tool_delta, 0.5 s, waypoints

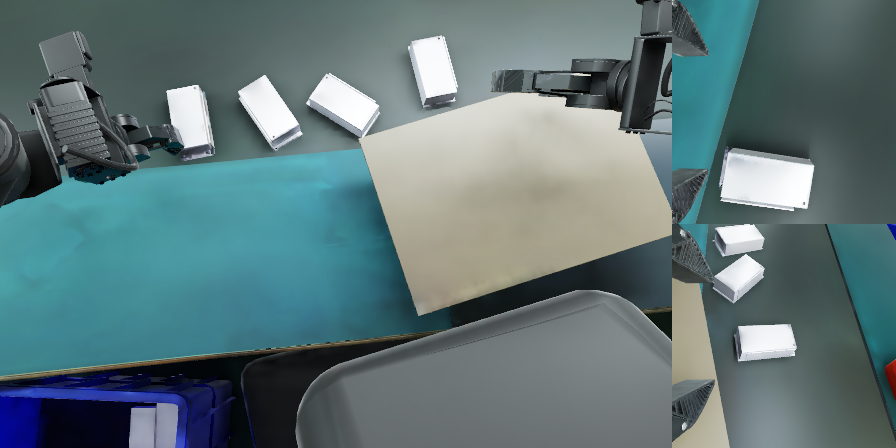R 243 708 324, -49 79 37, 87 48 14, 85. L -285 797 247, -6 98 17, 93 0 36, 97. Camera 867, 0 98 19, 100 0 0

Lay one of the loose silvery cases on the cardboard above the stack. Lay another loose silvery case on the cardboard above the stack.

R546467566477498486501 L525534514499500509492
